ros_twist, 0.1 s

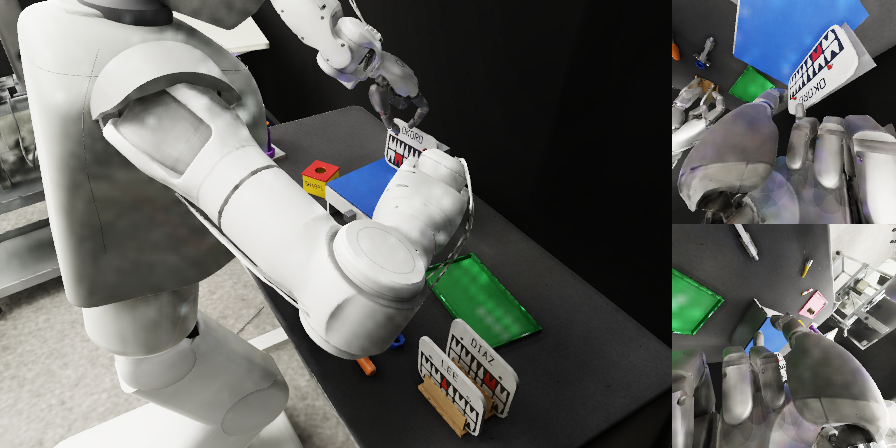R 395 -178 177, -18 33 -93, -98 -7 17, 23, tips -49 -77 196, -46 -107 195, -30 -74 98, -9 -79 96, 11 -86 85. L 531 24 246, 10 -8 -99, 99 -10 10, 22, tips -49 78 195, -48 109 196, -25 80 101, -5 81 94, 14 86 83. Camera -126 -782 819, 40 66 -63, 86 -52 0

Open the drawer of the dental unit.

right_twist: {linear: {x: 0.000, y: 0.000, z: 0.000}, angular: {x: 0.00, y: 0.00, z: 0.00}}
right_gripper: {position: 0.026}
right_thumb: {thumb_x: 0.000, thumb_y: 0.000, thumb_z: 0.000}
right_index: {index_x: 0.000, index_y: 0.000, index_z: 0.000}
right_middle: {middle_x: 0.000, middle_y: 0.000, middle_z: 0.000}
right_ring: {ring_x: 0.000, ring_y: 0.000, ring_z: 0.000}
right_little: {little_x: 0.000, little_y: 0.000, little_z: 0.000}
left_twist: {linear: {x: -0.174, y: -0.015, z: -0.170}, angular: {x: 0.38, y: -0.26, z: -1.58}}
left_gripper: {position: 0.028}
left_thumb: {thumb_x: 0.000, thumb_y: 0.000, thumb_z: 0.000}
left_index: {index_x: 0.000, index_y: 0.000, index_z: 0.000}
left_middle: {middle_x: 0.000, middle_y: 0.000, middle_z: 0.000}
left_ring: {ring_x: 0.000, ring_y: 0.000, ring_z: 0.000}
left_little: {little_x: 0.000, little_y: 0.000, little_z: 0.000}
